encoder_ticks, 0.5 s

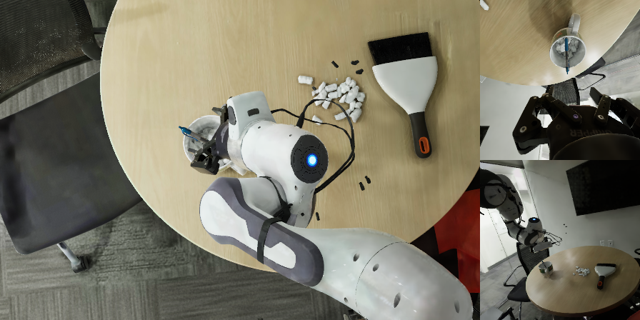R joints -49 32 60 -130 6 172 -60, 624 161 213, 35 47 -81, -80 60 0, 87. Camera 366 109 1402, 16 -1 -99, -12 -99 -1
1490,2413,2725,568,2119,4000,1362,87

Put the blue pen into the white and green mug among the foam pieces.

1484,2418,2731,573,2127,3996,1345,88
